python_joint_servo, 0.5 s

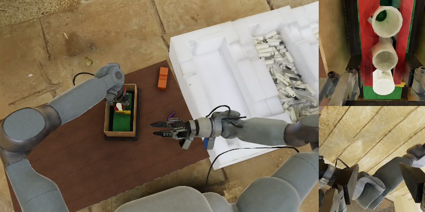R joints -19 32 -71 87 -74 -20 67, 345 -62 380, 20 95 23, -71 -2 70, 57. L joints 153 77 -85 -70 -155 42 -42, 519 38 221, 1 0 -100, -30 -95 0, 41. Camera 98 -5 1447, 29 -9 -95, -29 -96 0
right.servo_j([-0.334, 0.555, -1.231, 1.521, -1.296, -0.356, 1.162])
right.gripper.move(0.057)
left.servo_j([2.673, 1.351, -1.482, -1.215, -2.713, 0.732, -0.733])
left.gripper.move(0.041)

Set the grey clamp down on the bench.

left.servo_j([2.654, 1.286, -1.469, -1.368, -2.717, 0.654, -0.766])
left.gripper.move(0.000)
